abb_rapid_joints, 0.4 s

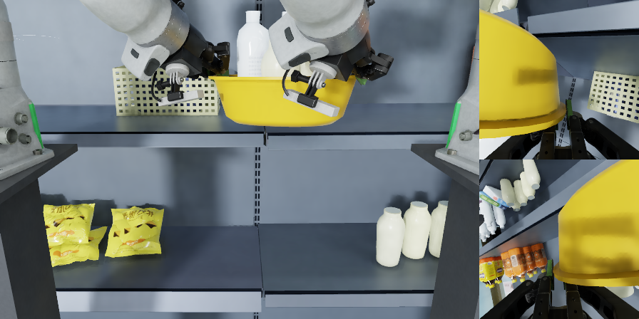R joints 61 -1 42 -164 -44 106 2, 125 -195 502, 79 -41 -46, 55 80 22, 16. L joints -106 -4 39 -170 137 126 -4, 249 48 492, 76 -45 -47, 37 89 -27, 16. Camera -573 -1 565, 96 1 -29, 1 -100 0
T_ROB_R: MoveAbsJ [61.1,-1.2,42.0,-164.0,-43.9,105.5,1.6], vmax, fine, tool0;
T_ROB_R: g_MoveTo 16.0;
T_ROB_L: MoveAbsJ [-106.4,-4.3,39.2,-170.0,137.2,126.2,-4.0], vmax, fine, tool0;
T_ROB_L: g_MoveTo 15.5;

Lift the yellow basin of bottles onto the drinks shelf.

T_ROB_R: MoveAbsJ [53.5,-6.9,33.4,-165.4,-55.1,108.9,-4.8], vmax, fine, tool0;
T_ROB_R: g_MoveTo 0.2;
T_ROB_L: MoveAbsJ [-97.1,-6.2,47.8,-163.0,154.2,134.8,0.4], vmax, fine, tool0;
T_ROB_L: g_MoveTo 0.2;
